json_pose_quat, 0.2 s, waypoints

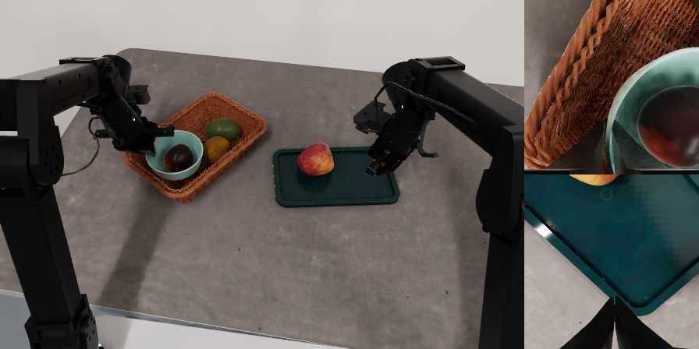R 416 -167 87, 4 14 -99, 82 -57 -5, 0. L 418 316 67, 21 -19 -96, -3 -98 19, 4. Camera -135 -2 722, 62 8 -78, 13 -99 0
{"right": {"position": [0.416, -0.167, 0.087], "rotation": [0.052, -0.885, -0.459, -0.050], "gripper": 0.000}, "left": {"position": [0.418, 0.316, 0.067], "rotation": [0.097, 0.989, -0.003, 0.109], "gripper": 0.004}}

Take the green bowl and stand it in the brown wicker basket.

{"right": {"position": [0.417, -0.184, 0.078], "rotation": [0.033, -0.885, -0.463, -0.024]}, "left": {"position": [0.420, 0.319, 0.057], "rotation": [0.091, 0.990, 0.001, 0.111], "gripper": 0.000}}
